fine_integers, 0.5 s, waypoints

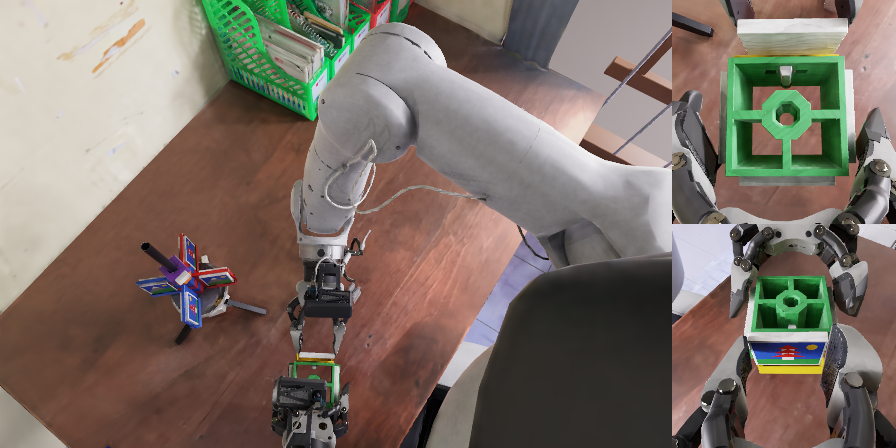R 283 -73 142, -28 90 -33, 95 31 4, 54. L 272 -20 105, 27 -76 -59, -95 -30 -4, 101. Camera 229 -14 903, 12 -34 -93, -94 -34 0
28275,-7296,14243,-11583,-16393,-8723,5448,27156,-2020,10488,19463,-14575,10192,10148

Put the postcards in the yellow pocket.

28499,-6946,13739,-11517,-16202,-8669,1394,27159,-2012,10474,19469,-14553,10179,6160
